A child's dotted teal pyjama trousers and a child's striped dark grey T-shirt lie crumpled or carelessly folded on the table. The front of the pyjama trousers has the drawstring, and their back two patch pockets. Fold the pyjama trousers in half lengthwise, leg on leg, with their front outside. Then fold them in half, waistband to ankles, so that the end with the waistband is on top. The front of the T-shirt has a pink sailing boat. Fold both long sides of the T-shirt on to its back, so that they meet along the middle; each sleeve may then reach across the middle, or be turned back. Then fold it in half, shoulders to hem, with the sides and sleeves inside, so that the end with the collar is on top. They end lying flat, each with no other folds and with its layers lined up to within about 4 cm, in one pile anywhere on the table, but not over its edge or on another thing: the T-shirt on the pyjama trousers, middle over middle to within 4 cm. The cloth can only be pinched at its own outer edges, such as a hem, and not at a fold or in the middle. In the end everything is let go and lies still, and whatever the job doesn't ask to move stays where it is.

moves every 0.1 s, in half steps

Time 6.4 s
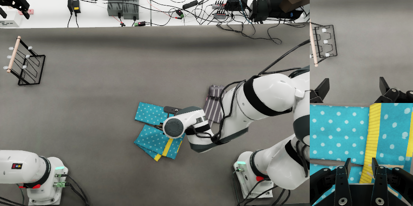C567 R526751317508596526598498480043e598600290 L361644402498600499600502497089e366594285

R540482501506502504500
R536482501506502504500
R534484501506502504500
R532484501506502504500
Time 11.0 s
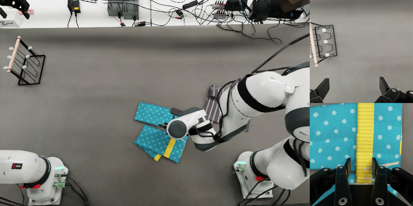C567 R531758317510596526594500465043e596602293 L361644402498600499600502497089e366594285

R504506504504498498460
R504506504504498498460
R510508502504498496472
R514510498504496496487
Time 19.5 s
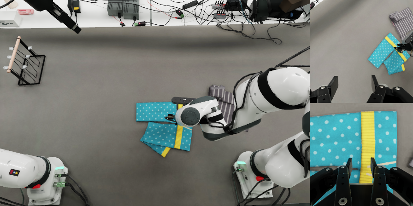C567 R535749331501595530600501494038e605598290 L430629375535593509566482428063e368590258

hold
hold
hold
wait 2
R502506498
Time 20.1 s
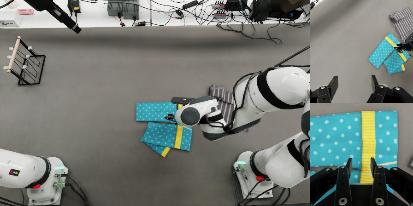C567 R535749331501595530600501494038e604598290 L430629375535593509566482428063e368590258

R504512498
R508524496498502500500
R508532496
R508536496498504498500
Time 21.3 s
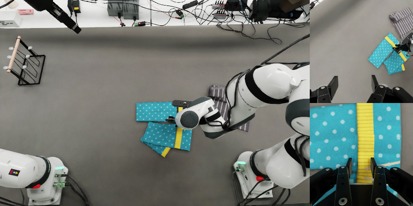C567 R536758331502595530600500492038e600602296 L430629375535593509566482428063e368590258

R500510498
R502510496
R504510494498502500462
R504510494498502500462
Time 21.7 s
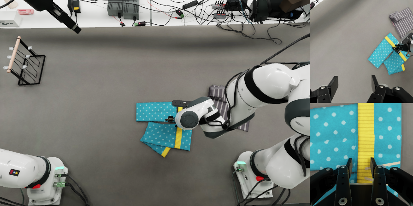C567 R536758332502595531600501492030e599602296 L430629375535593509566482428063e368590258

R504510494496502500463
R508512490496502498477
R508510492496500498488
R508508492498500498488
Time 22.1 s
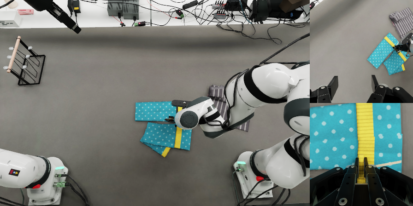C567 R535758332501595530600501492012e599602296 L430629375535593509567481428063e368590258

R508508492498500498488
R508508492
R508508492
R508508492
R508508494
R508508494
R508508494
R508506494
R508506494
R508506494
R508506494
R508506494
R508506494
R508506494
R508506494
R508506494
R508506494
R508506494
R510496494
R512484494498500500490
R518456497496500504490
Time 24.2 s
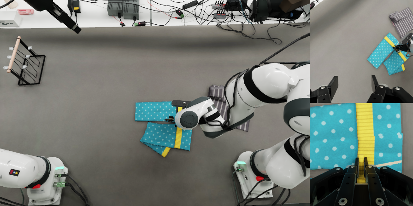C567 R535758331502595530600501491012e600602296 L430629375535593509567481428063e368590258

R524426497496498506490
R526396501498496508490
R526368509504492510490
R514348516506490510490
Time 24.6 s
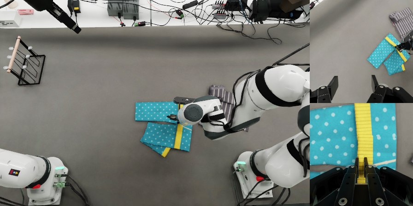C567 R536753330499597524599503490012e604599292 L430629375535593509567481428063e368590258

R501342518508486508490
R487342518508484506490
R480346515508484506490
R474354511506484504490
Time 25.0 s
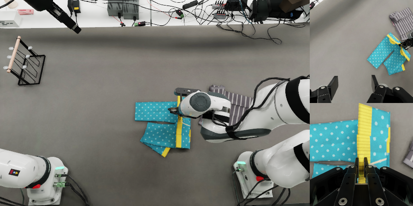C567 R533732332493597523600508496012e615593276 L430629375535593509567481428063e368590258

R470360507506484504490
R474380509504486502490
R478400507504488502490
R488430506502492502490
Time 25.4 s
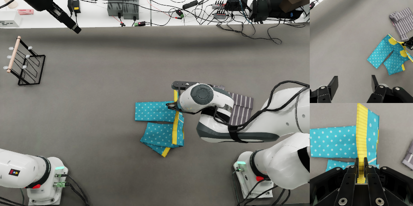C567 R529719334490597524599510501012e621592268 L430629375535593509567481428063e368590258

R496452502502494500490
R500464500502494500490
R502466498
R502466498502494500490
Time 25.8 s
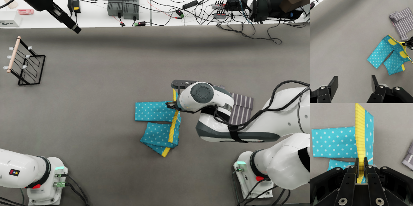C567 R528718334490597524599510501012e621592268 L430629375535593509567481428063e368590258

R502466498
R502468500
R502474500
R502484500
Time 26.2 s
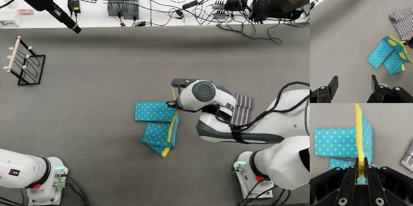C567 R528714334489596524599510503012e623591265 L430629375535593509567481428063e368590258

R502496500
R502504500
R502508500
R502508500
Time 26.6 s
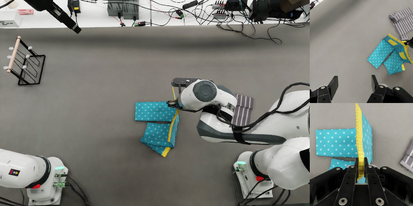C567 R529713334489596525599510504012e624591264 L430629375535593509567481428063e368590258

R500508500
R500508500
R498506500
R496504500
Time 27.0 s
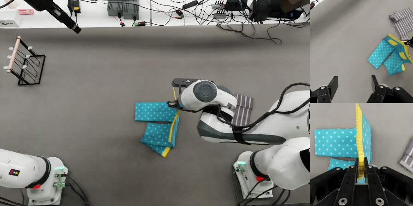C567 R529713333490596524599510504012e624591264 L430629375535593508567481428063e368590258

R496504502
R496502502
R496502502
R492496504 L504500498
R490488504500498500490 L506500496502502498500
R482466507498494500490 L514498492502504498500
R474446511496490498490 L522496489504506496500
R468422515496486496490 L530492485506510494500
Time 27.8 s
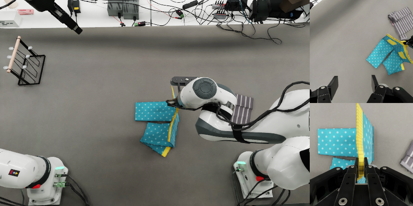C567 R528711334488597523599510506012e624591265 L431629375535593508566481427063e368590258

R463408517496484494490 L537490483508512492500
R468414513496486494490 L534490485508512492500
R470412513496486494490 L539490483510514490500
R470410513496486494490 L541490481510514490500
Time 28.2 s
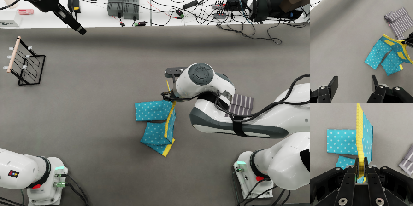C567 R522698337489597520599508514012e625591265 L436627373537593509562482424063e368590258

R472416511496486494490 L541492481510514490500
R472410513496484494490 L541494477510516490495
R472408515494484494490 L543494475512516488495
R474416515494484494490 L539496475510514488495
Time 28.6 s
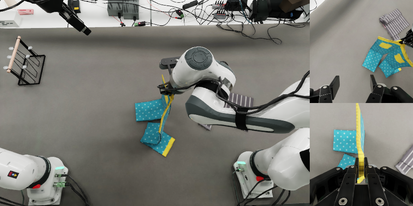C567 R518686339489598518597507522012e625591265 L442625371540591509557483420058e368590257

R473414521494482492490 L541496475512514488500
R475414525494480488490 L541496473512516490500
R477422523496480488490 L539498475512514490500
R481418529496478486490 L539498475510514490500
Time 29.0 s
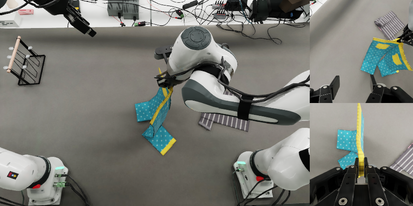C567 R516673341491598516595503532012e623591267 L447624368543590511552485416058e367590255

R487416534496474486490 L541498475512514490500
R491420534496476486490 L537498477510514490500
R495416540498474484490 L539498475512514490495
R497412542499472482490 L541496475512514488495
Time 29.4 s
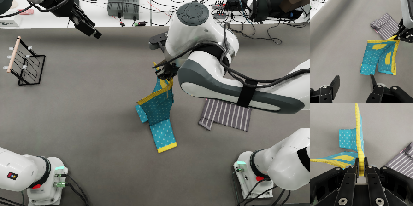C567 R515662345494599513589499546012e620592271 L452623366546588511547487413056e367591254

R499418542501474482490 L537496475512514490495
R502414550501472480490 L539498475512514490500
R508412556503472480490 L539496475512514490500
R510420554505474480490 L537498477512514490500
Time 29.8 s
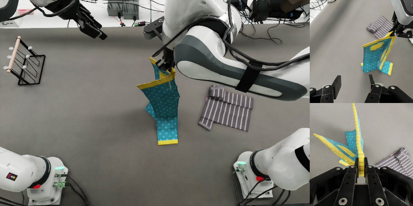C567 R515651348498599510581495558012e616592275 L457622363549587512542489410053e367591253

R516418559507474480490 L539498475512514490500
R522416563507472480490 L541496475512514488500
R522426557507476482490 L535498477512512490500
R530426561509476482490 L537498475512514490500
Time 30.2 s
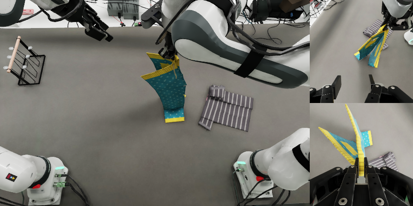C567 R517639354504599512569489571012e612594280 L464620361552584513536492407053e367591252

R538424565511474482490 L539496475514514490500
R536436559511478482490 L533498477512512490500
R538436559511478482490 L533498477512512490495
R538440555508480484490 L529498479510510492495
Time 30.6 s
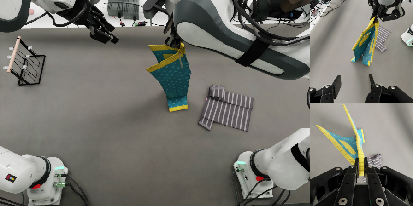C567 R521631360508598516557482580012e609595283 L469619358555583514531495405051e367591251

R536444553508482484490 L525498481510510492495
R533454547508486486490 L520500485510508492500
R529460543508490488490 L516502486508508492500
R527466537506492488490 L514502488508508492500
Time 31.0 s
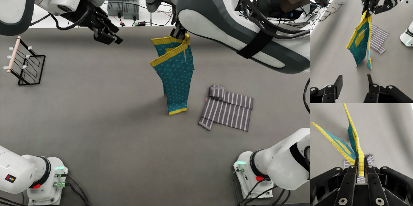C567 R524625364510598519548479585012e608596285 L472618357556581514528497404048e366591251

R527468535506494488490 L512502488508506494500
R527472533506496490490 L510502488508506494500
R525474533506498490490 L510502488506506494500
R523478529506500492490 L506504490506504494500
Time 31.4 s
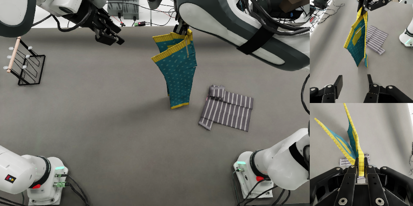C567 R525622366511597520544477587012e607596286 L474618356557581514527498404048e366591251

R523478529506500492490 L506504490506504494500
R523476529506500492490 L508504490506504494500
R525478527506500490490 L508504490506504494500
R523480525506502492490 L506504490506504494500
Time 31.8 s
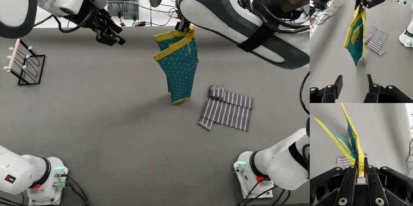C567 R527620367512597521541476588012e606597287 L475618355558580514526499403048e366591251

R519486523506504492490 L502504492506504494500
R517488521506504494490 L500504492504504494500
R517490519506504494490 L500504492504502496500
R517490519506504494490 L498504494504502496500
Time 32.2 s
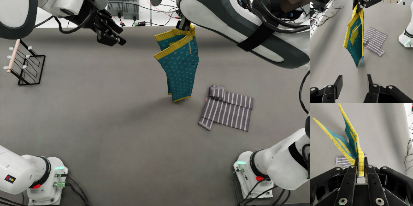C567 R528620368513597522540474588012e606597287 L475618355559580514525499403048e366591250

R514490514504504494490 L498504494
R508494508 L496504496
R502498504 L496502500
L496502502
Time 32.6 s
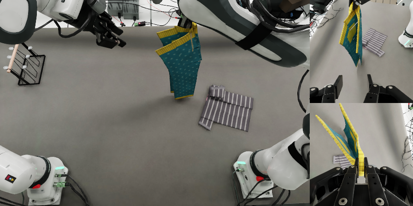C567 R529619370515596523541472587012e605597288 L475619354560579515525500403048e366591248

L498500504
L500500504
hold
hold
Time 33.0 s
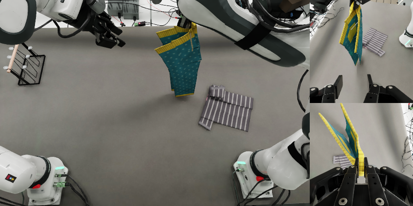C567 R529619370515596523541472587012e605597288 L475619354559579516525500403048e366591248

hold
hold
hold
hold
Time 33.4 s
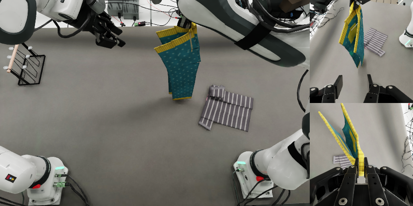C567 R529619370515596523541472587012e605597288 L475619354559579516525500403048e366591248

hold
hold
hold
hold
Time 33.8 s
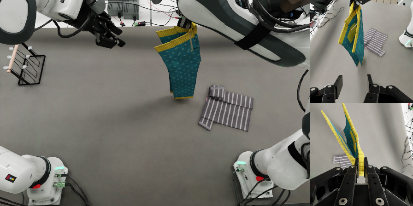C567 R529619370515596523541472587012e605597288 L475619354559579516525500403048e366591248

hold
hold
hold
hold
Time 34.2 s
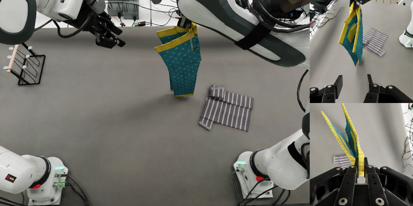C567 R529619370515596523541472587012e605597288 L475619354559579516525500403048e366591248

hold
hold
hold
hold
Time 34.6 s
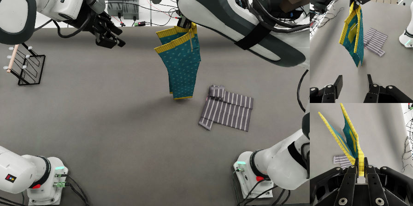C567 R529619370515596523541472587012e605597288 L475619354559579516525500403048e366591248

hold
hold
hold
hold
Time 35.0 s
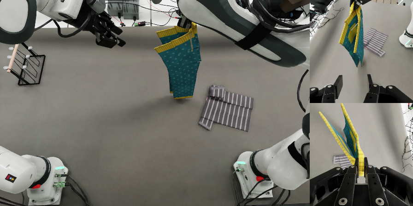C567 R529619370515596523541472587012e605597288 L475619354560579516525500403048e366591248

hold
hold
hold
hold
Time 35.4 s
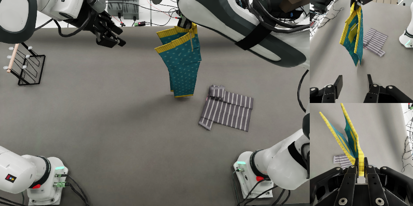C567 R529619370516596523541472587012e605597288 L475619355560579516525500403048e366591249

hold
hold
hold
hold
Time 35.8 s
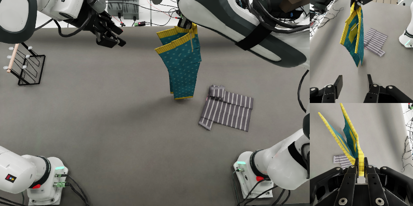C567 R529619370516596523541472587012e605597288 L475619355560579515525500403048e366591249

hold
hold
hold
hold
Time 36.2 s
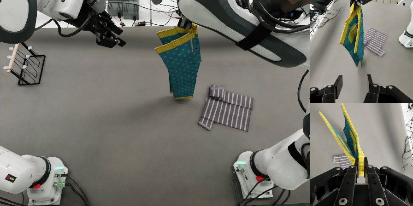C567 R529619370516596523541472587012e605597288 L475619355560579515525500403048e366591249

hold
hold
hold
hold
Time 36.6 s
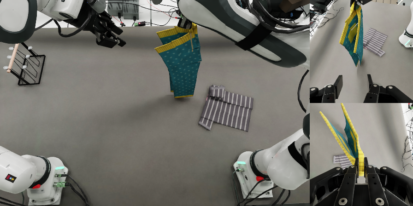C567 R529619370516596523541472587012e605597288 L475619355560579515525500403048e366591249

hold
hold
hold
hold
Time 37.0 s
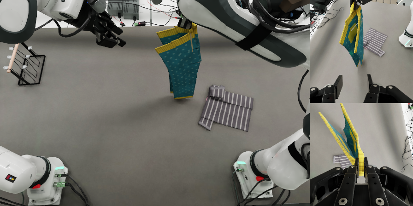C567 R529619370516596523541472587012e605597288 L475619354560579515525500403048e366591249

hold
hold
hold
hold
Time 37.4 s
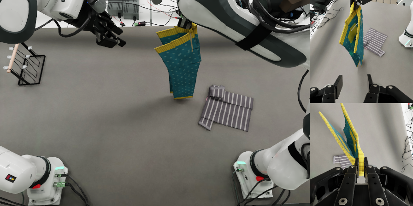C567 R529619370516596523541472587012e605597288 L475619354560579515525500403048e366591249

hold
hold
hold
hold
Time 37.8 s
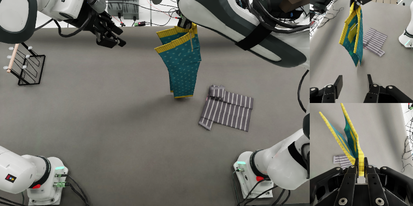C567 R529619370515596523541472587012e605597288 L475619354560579515525500403048e366591249

hold
hold
hold
hold
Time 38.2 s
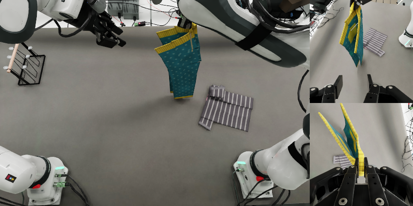C567 R529619370515596523541472587012e605597288 L475619354560579515525500403048e366591249

hold
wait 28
L510506504500504496500
L520514509500506492500
L543528519500514484500
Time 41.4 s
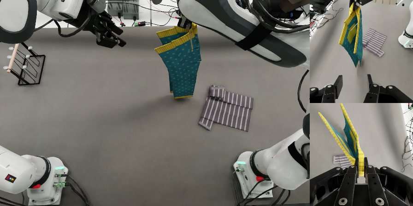C567 R529619370516596523541472587012e605597288 L476619354561578514524499403048e366591249

L565544532503520478500
L567550536503520480500
L575558544503522478500
L583558545505522476500
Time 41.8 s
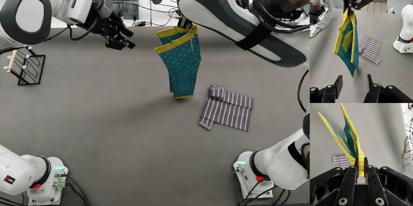C567 R529619370516596523541472587012e605597288 L484624357570571508514498401048e368591254

L577550544505520476500
L579556540507516478500
L577554536507514482500
L567544530504510486500
